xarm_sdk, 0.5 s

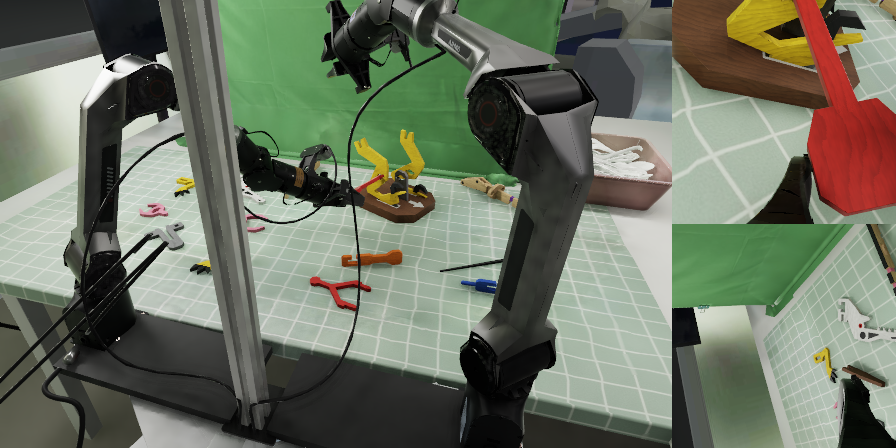R 360 30 364, 60 60 -53, -28 -46 -84, 23. L 394 3 80, 59 -65 -48, -49 -76 43, 57. Camera -390 -207 531, 81 25 -54, 29 -96 0
right.set_servo_cartesian([360.4, 30.4, 363.6, -122.2, -6.2, -41.2])
right.set_gripper_position(197)
left.set_servo_cartesian([394.0, 2.8, 80.0, 138.3, -50.2, 1.7])
left.set_gripper_position(484)

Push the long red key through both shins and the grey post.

right.set_servo_cartesian([360.5, 30.5, 363.6, -122.2, -6.2, -41.2])
left.set_servo_cartesian([395.1, 8.2, 76.3, 173.0, -56.2, -25.2])
left.set_gripper_position(495)
